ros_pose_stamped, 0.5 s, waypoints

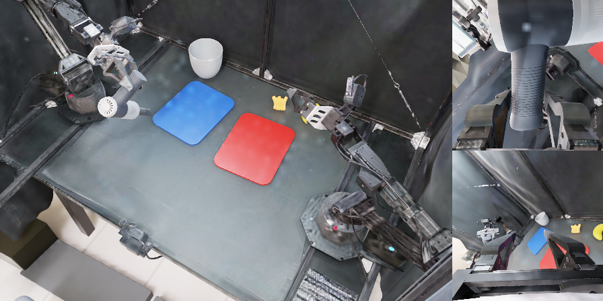R 124 -239 316, 49 87 -2, 63 -37 -68, 62. L -80 132 337, -23 -92 -32, 73 6 -68, 41. Camera -613 -455 1093, 51 30 -81, 51 -86 0
right_pose: {position: {x: 0.1240, y: -0.2390, z: 0.3164}, orientation: {x: -0.705, y: -0.111, z: -0.433, w: 0.550}}
right_gripper: {position: 0.0620}
left_pose: {position: {x: -0.0801, y: 0.1323, z: 0.3365}, orientation: {x: 0.392, y: 0.713, z: -0.562, w: 0.149}}
left_gripper: {position: 0.0411}

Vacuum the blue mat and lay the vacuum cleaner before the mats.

right_pose: {position: {x: 0.1240, y: -0.2390, z: 0.3162}, orientation: {x: -0.706, y: -0.111, z: -0.433, w: 0.550}}
right_gripper: {position: 0.0626}
left_pose: {position: {x: -0.0861, y: 0.0019, z: 0.3057}, orientation: {x: 0.293, y: 0.885, z: -0.358, w: 0.055}}
left_gripper: {position: 0.0000}
